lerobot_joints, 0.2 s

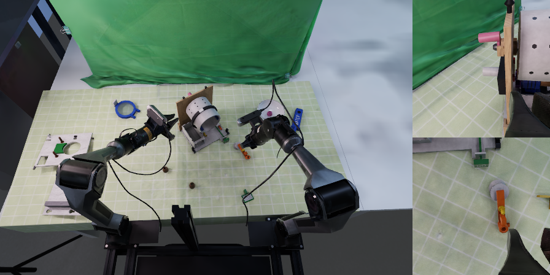R joints 16 85 -59 -1 46 -13, 302 -187 130, 27 13 -95, 49 -87 2, 26. L joints -11 94 -39 52 -42 -21, 396 121 143, 70 -63 -33, -70 -69 -17, 15. Camera -136 -10 934, 49 0 -87, 1 -100 0
{"right_j1.pos": 15.9, "right_j2.pos": 84.6, "right_j3.pos": -58.8, "right_j4.pos": -0.9, "right_j5.pos": 45.9, "right_j6.pos": -12.7, "right_grip.pos": 26, "left_j1.pos": -10.9, "left_j2.pos": 93.8, "left_j3.pos": -39.4, "left_j4.pos": 52.4, "left_j5.pos": -41.9, "left_j6.pos": -21.4, "left_grip.pos": 16}

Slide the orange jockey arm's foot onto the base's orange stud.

{"right_j1.pos": 17.8, "right_j2.pos": 91.9, "right_j3.pos": -62.0, "right_j4.pos": -2.6, "right_j5.pos": 49.9, "right_j6.pos": -14.4, "right_grip.pos": 27, "left_j1.pos": -11.4, "left_j2.pos": 88.5, "left_j3.pos": -40.9, "left_j4.pos": 46.4, "left_j5.pos": -30.9, "left_j6.pos": -19.6, "left_grip.pos": 15}
